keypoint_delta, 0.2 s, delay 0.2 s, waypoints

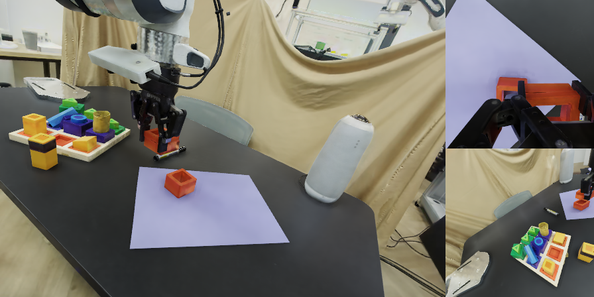R -96 224 438, 3 100 -1, -82 3 58, 55. Camera 347, 11 41 90, 97 -25 0

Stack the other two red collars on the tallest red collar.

R564540499458502524526498480
